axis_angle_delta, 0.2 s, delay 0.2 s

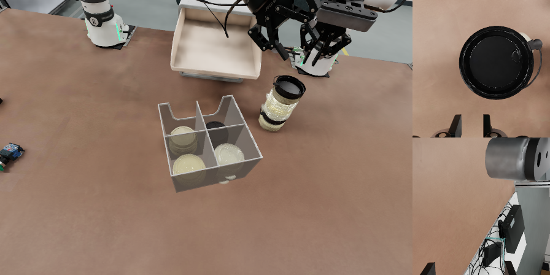R 512 187 357, 40 74 -54, 27 47 84, 67. L 365 300 249, 1 0 -100, -24 -97 0, 24. Camera 932 5 567, -59 2 -81, -9 99 9

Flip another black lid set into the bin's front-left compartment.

right position: 0.0 0.0 0.0; gripper: 6.7
left position: 3.2 0.1 -2.4; rotation: 0.57 0.82 -0.03 0.3; gripper: 2.4
